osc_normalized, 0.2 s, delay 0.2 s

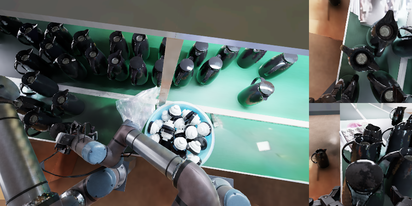R 184 539 202, 16 77 -62, 98 -20 0, 88. L 247 707 334, 0 -1 -100, 99 16 0, 87. Camera 199 93 1001, 25 4 -97, 15 -99 0

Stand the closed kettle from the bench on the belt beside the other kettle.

[0.013, 0.055, 0.002, 0.000, 0.000, 0.000, -0.99, 0.000, 0.000, 0.000, 0.000, 0.000, 0.000, -1.00]
